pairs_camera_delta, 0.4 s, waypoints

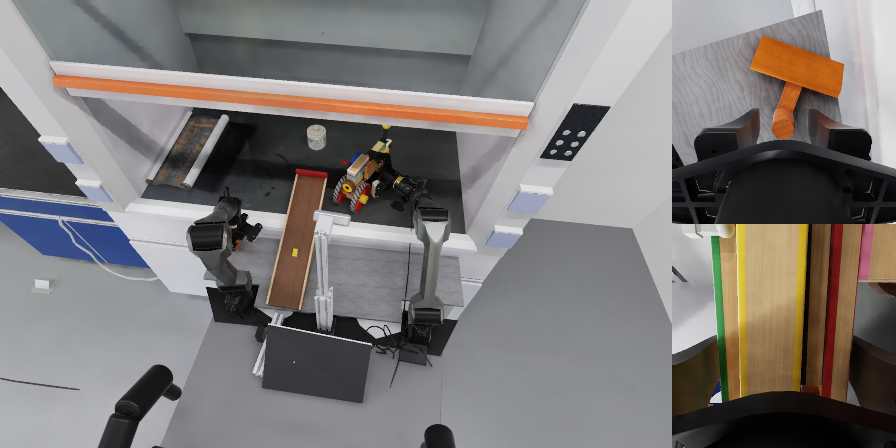R 129 -233 1384, -70 -59 41, 0 57 82, 86. L -361 68 1333, -13 57 81, 36 -74 57, 47. Camera 1108, 1 -58 -82

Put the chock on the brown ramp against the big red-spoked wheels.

R: position x=+2 y=+0 z=+0 rotation rx=+0.0 ry=+0.0 rz=+0.2 grip=-1 | L: position x=+0 y=+0 z=+0 rotation rx=+0.0 ry=-0.1 rz=+0.0 grip=+1
